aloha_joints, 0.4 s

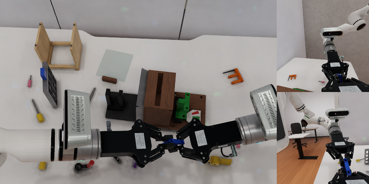R joints 38 100 -113 -37 -53 -89 68, 272 -12 190, -17 95 -25, 99 16 -4, 9. L joints -8 -97 113 85 -119 -58 95, 272 0 216, 15 -95 -26, -99 -16 5, 11. Camera 94 51 776, 46 2 -89, 4 -100 0
[-0.146, -1.688, 1.967, 1.485, -2.082, -1.007, 1.659, 0.17, 0.665, 1.748, -1.976, -0.654, -0.926, -1.547, 1.192, 0.14]

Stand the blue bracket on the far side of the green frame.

[-0.146, -1.688, 1.967, 1.485, -2.083, -1.010, 1.659, 0.38, 0.652, 1.743, -1.975, -0.675, -0.926, -1.538, 1.194, 0.00]
